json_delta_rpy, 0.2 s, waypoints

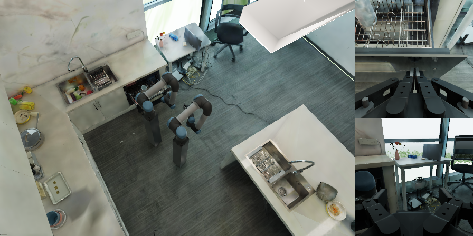R 467 20 82, 66 74 -12, 74 -67 0, 85. L 501 447 -192, 18 59 -79, 95 -30 0, 1. Camera -773 -823 2602, 35 28 -89, 65 -76 1

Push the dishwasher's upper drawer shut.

{"right": {"position": {"x": -0.1, "y": -0.2, "z": -0.2}, "rotation": {"roll": 0.0, "pitch": 0.0, "yaw": 0.1}}, "left": {"position": {"x": 10.7, "y": 31.0, "z": -1.3}, "rotation": {"roll": 1.2, "pitch": -0.4, "yaw": 0.0}, "grip": 0.00}}
